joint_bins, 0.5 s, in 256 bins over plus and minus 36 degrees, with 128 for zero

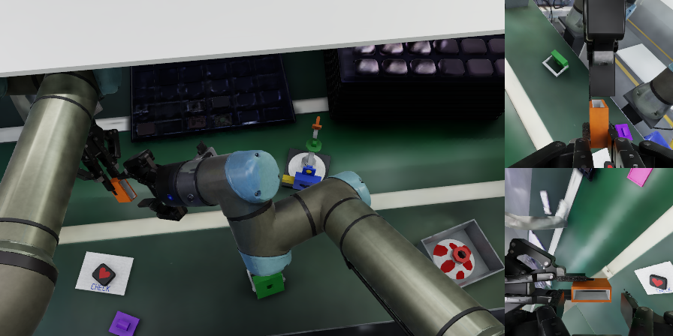R joints 109 -91 124 -162 -53 -99, 401 194 291, 27 73 -62, -61 -37 -70, 63. L joints 84 -74 83 -61 -115 -56, 430 242 272, -61 -36 -71, -74 57 35, 20. Camera 72 2 1024, 43 -5 -90, -11 -99 0

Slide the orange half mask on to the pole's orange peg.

130 134 126 122 126 130 185 128 128 128 128 128 128 27
